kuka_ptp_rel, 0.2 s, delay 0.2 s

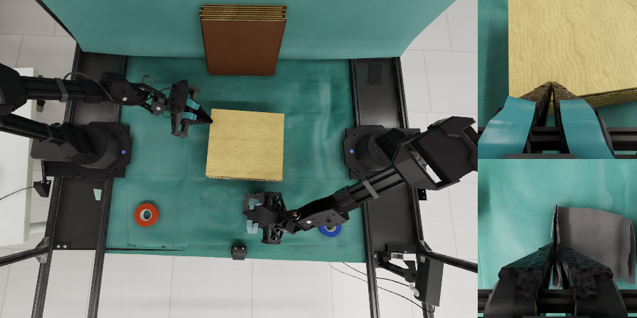R joints 33 19 22 -31 29 63, -217 -65 23, -2 46 -89, 100 -6 -5, 4. L joints 30 -5 53 74 -36 -46, 78 94 114, -17 -84 -51, -98 21 -2, 0. Camera -162 16 794, 17 -2 -98, 0 -100 2

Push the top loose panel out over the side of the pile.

R: PTP_REL {A1 0.02, A2 0.01, A3 0.04, A4 -0.19, A5 -0.05, A6 0.26}
R: GRIP(30.2)
L: PTP_REL {A1 -7.52, A2 -2.94, A3 2.63, A4 -23.18, A5 4.96, A6 15.49}
